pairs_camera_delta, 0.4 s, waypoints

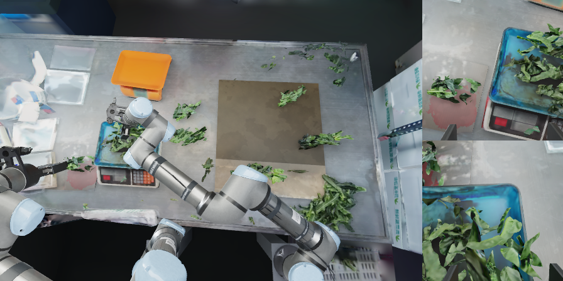R -418 -70 1028, -54 16 82, 9 -96 25, 87. L -574 93 786, -1 -13 99, 99 -17 -2, 87. Camera 1137, -5 -25 -97

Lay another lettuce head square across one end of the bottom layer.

R: position x=+104 y=-83 z=-33 rotation rx=-0.2 ry=+4.1 rz=+9.1 grip=+1 | L: position x=+0 y=+0 z=+0 rotation rx=+0.0 ry=+0.0 rz=-0.1 grip=+1
